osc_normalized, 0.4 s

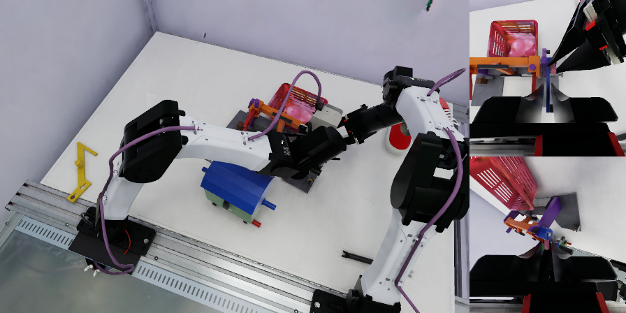R 390 -143 121, 5 58 -81, -60 -63 -48, 21. L 346 -111 113, 86 -18 -48, -20 -98 0, 16. Camera -153 -67 800, 50 17 -85, 33 -94 1

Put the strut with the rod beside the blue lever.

[-0.002, -0.032, 0.040, 0.000, 0.000, 0.000, 0.52, -0.009, 0.005, 0.045, 0.000, 0.000, 0.000, 0.67]
